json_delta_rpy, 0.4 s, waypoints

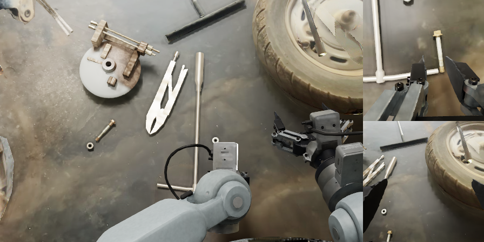R 423 -208 272, 80 13 -58, 14 -99 -3, 92. L 337 -84 55, 29 -13 -95, -10 -99 10, 24. Camera 125 31 1234, 28 -1 -96, -4 -100 0

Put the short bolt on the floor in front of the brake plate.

{"left": {"position": {"x": -3.7, "y": -15.1, "z": -6.5}, "rotation": {"roll": 0.4, "pitch": 0.6, "yaw": 1.0}}}
